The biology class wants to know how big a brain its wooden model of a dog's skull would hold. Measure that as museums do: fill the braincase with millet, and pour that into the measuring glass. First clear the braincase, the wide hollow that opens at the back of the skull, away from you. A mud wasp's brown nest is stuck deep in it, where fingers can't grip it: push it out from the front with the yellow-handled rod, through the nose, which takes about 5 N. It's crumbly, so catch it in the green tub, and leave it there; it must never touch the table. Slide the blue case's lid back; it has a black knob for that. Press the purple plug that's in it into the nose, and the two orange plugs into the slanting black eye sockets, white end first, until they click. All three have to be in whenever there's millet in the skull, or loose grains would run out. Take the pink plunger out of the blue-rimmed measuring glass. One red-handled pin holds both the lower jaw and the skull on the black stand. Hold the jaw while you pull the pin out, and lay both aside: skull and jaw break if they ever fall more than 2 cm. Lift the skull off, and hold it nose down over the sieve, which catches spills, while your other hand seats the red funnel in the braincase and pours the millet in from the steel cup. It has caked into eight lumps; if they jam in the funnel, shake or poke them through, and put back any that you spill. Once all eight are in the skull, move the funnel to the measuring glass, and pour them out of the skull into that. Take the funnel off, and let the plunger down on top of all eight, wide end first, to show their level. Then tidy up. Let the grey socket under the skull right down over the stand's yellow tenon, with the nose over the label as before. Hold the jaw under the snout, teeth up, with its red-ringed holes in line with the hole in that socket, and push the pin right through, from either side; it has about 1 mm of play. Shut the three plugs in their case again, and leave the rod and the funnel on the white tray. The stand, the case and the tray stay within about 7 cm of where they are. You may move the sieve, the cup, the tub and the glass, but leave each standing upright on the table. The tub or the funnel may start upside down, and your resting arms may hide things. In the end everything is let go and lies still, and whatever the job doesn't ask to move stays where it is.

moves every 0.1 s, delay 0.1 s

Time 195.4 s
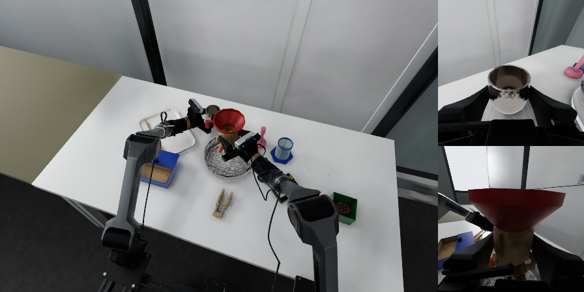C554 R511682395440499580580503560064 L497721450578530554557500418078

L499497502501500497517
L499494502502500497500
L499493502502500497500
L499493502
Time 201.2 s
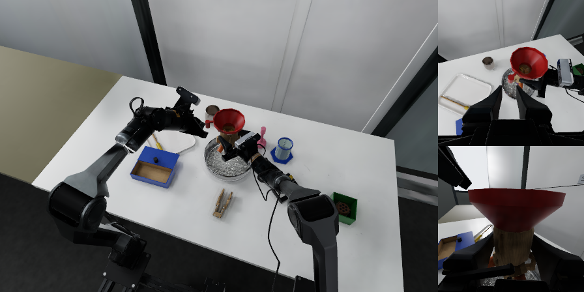C554 R511682395440499580580503560064 L487662388546572552577497436027

hold
hold
hold
hold
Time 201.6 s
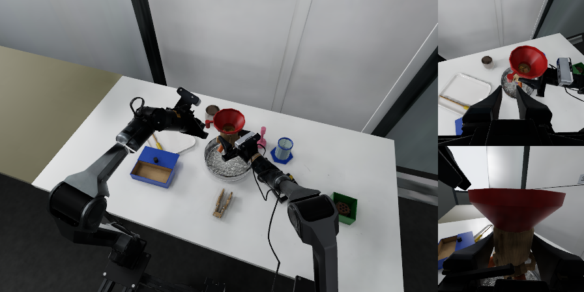C554 R511682395440499580580503560064 L487662388546573551576497436027

L504507504
L509513508
L511517512
L510517513
L508514512
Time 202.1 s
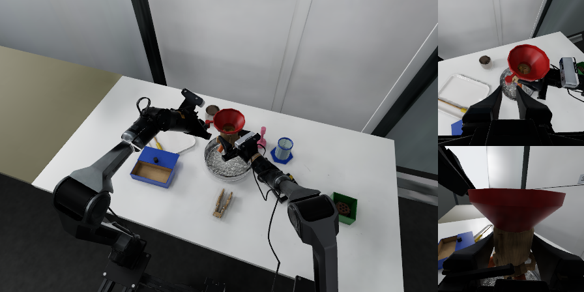C554 R511682395440499580580503560064 L490666390546574550576497435027

L506512509
L505510508
L504509507
L504509506
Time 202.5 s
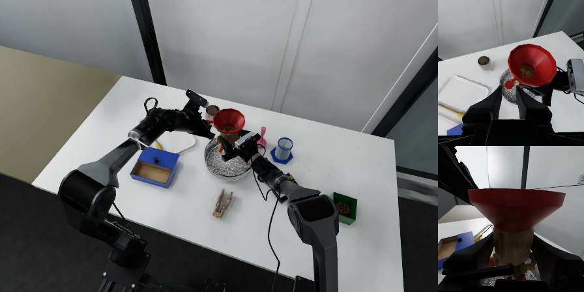C554 R511682395440499580580503560064 L492670393546574550576497435027

L503507505
L503506505
L503507505
L502505504
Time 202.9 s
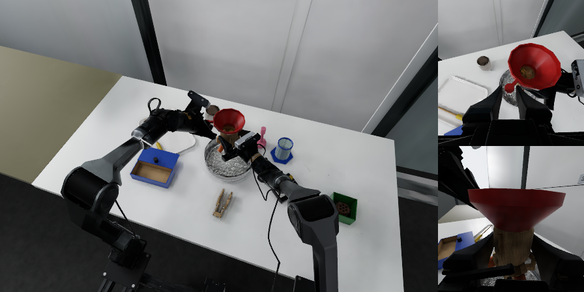C554 R511682395440499580580503560064 L493672394545574550576497435027

L501503502
hold
hold
hold
hold
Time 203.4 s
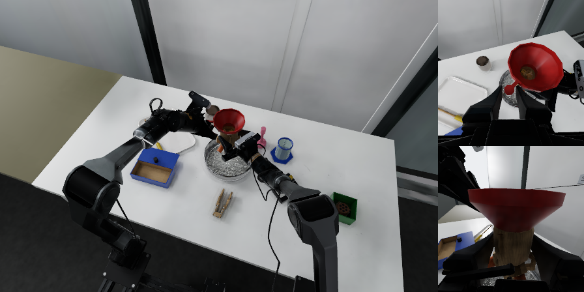C554 R511682395440499580580503560064 L494673394545574550576497435027

L500501501501499500480
L500500501501499500480
L499500500500499500491
L499500500500500500491
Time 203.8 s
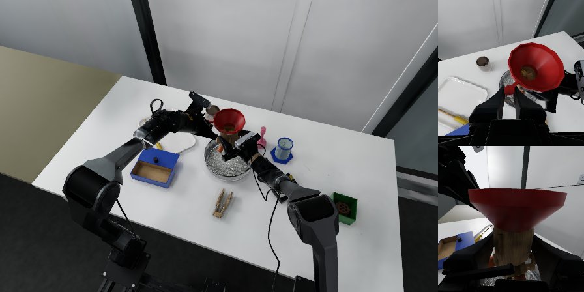C554 R511682395440499580580503560064 L494673395546573551576497435016

L499500500500500500491
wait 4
L499494500
L499488500
L500481499
L500473500
R515497498500501498490 L500466500
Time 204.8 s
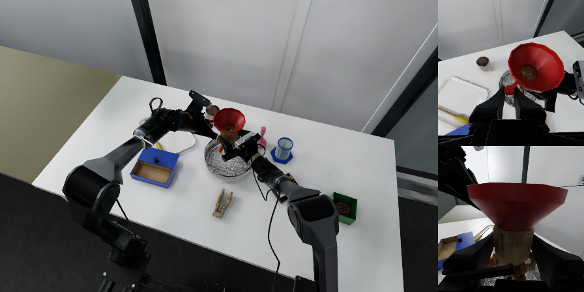C554 R511681395440498580580503560064 L494671394545574550576498435016

R530494496501501497490 L499462500
R528495497 L499471500
R532493496501501497490 L498480500
R534492494500500497490 L498488500
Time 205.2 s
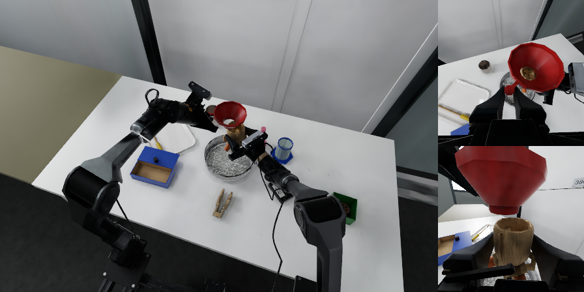C554 R518679394441498581581500559064 L494663394546574550576497435016

R531493493500499497490 L499490500
R535491493501500496490 L499490501
R538490493501500496490 L499490501
R533492493501500496490 L499492501
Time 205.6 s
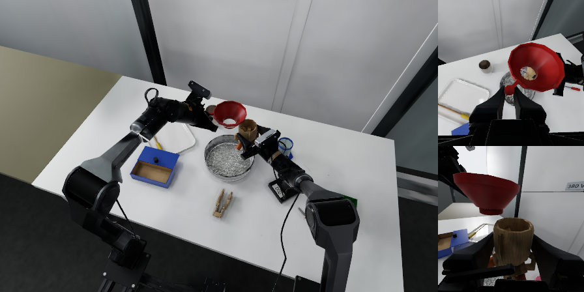C554 R529675393442499581581497558064 L494662394545574550576497435016

R534490493501500496490 L499494500
R536489492501500495490 L499497500
R532491493500500496490
R534490494500501495490
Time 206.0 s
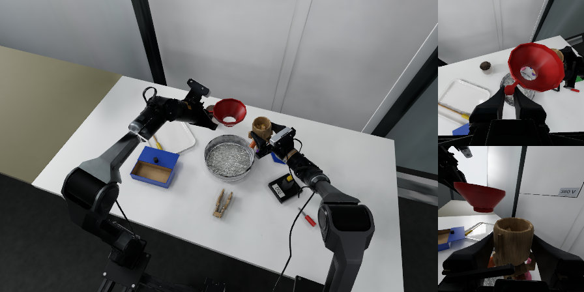C554 R541670391442499581581492558064 L494661394546573551576497435016

R536489494500501495490
R532490495500501495490
R534487496501501495490 L510506502500502500490
R536484498502501494490 L520512505500503500490
